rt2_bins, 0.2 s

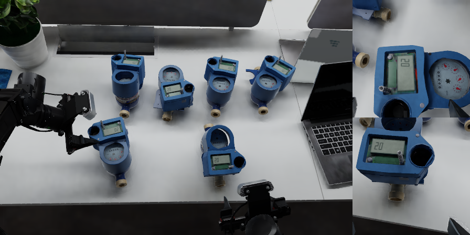R 202 -193 127, 79 19 -58, 23 -97 -1, 88. L 369 207 151, 19 -69 -70, -96 -27 1, 87. Camera -1 0 871, 50 -2 -87, 3 -100 4

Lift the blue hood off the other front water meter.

0 128 128 128 128 128 128 0 132 109 131 129 120 122 0
